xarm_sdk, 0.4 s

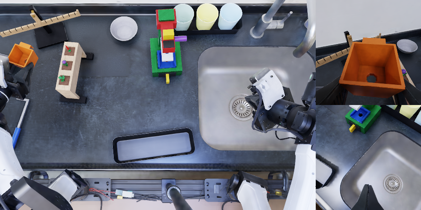R 237 -235 237, 47 37 -80, 61 -79 0, 0. L 341 378 218, 91 -26 -33, -29 -96 -4, 53. Camera 60 0 885, 24 0 -97, 1 -100 0
right.set_servo_cartesian([236.9, -235.3, 237.1, -179.6, -36.9, 37.7])
right.set_gripper_position(0)
left.set_servo_cartesian([341.3, 378.2, 217.8, -173.1, -70.8, -23.3])
left.set_gripper_position(482)

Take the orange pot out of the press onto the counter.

right.set_servo_cartesian([236.9, -235.2, 237.1, -179.6, -37.0, 37.7])
left.set_servo_cartesian([361.9, 401.8, 163.4, -170.8, -71.1, -22.8])
left.set_gripper_position(110)
